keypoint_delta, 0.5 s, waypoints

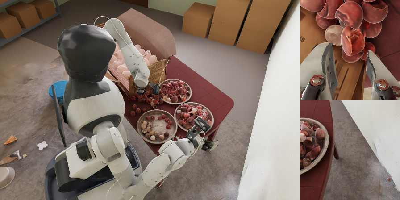R 279 836 518, 76 27 59, 60 3 -80, 126. L -62 1047 984, -6 95 30, -23 28 -93, 31. Camera 1123, 0 75 66, 100 0 0

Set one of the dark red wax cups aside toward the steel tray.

L489533513501498500499503492
